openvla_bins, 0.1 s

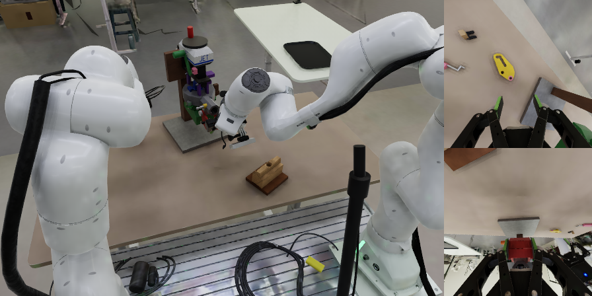R -12 -70 1100, -28 29 92, -88 30 -37, 55. L -302 -86 1198, -1 45 90, 48 -78 40, 74. Camera 834, 0 -75 -66

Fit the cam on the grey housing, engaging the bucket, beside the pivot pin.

128 128 128 128 128 128 44 123 130 132 122 121 117 216
